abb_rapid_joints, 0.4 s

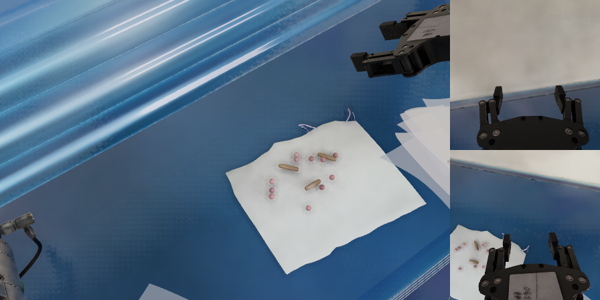R joints -4 22 -5 -127 29 66 -8, 452 -184 125, 76 21 -62, 28 -96 1, 51. L joints -1 9 1 -101 -6 27 -9, 569 235 119, 96 -13 -26, -13 -99 0, 70. Camera 172 210 563, 48 -34 -81, -57 -82 0
T_ROB_R: MoveAbsJ [-4.2,21.9,-5.5,-126.8,29.0,66.1,-8.3], vmax, fine, tool0;
T_ROB_R: g_MoveTo 51.3;
T_ROB_L: MoveAbsJ [-1.0,8.6,0.7,-101.1,-6.5,27.0,-9.0], vmax, fine, tool0;
T_ROB_L: g_MoveTo 69.8;

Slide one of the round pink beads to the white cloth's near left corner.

T_ROB_R: MoveAbsJ [2.8,30.5,-19.9,-124.7,38.6,68.2,-10.2], vmax, fine, tool0;
T_ROB_R: g_MoveTo 17.7;
